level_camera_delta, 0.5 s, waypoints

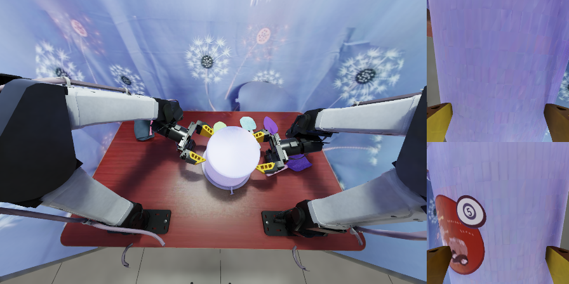R 139 379 179, -96 28 -6, 8 8 -99, 88. L -25 370 198, 89 31 -32, 35 -3 94, 88. Camera 496, -1 86 51, 100 1 0

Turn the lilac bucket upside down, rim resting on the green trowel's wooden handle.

R535495495501509499506 L465495505501493500506
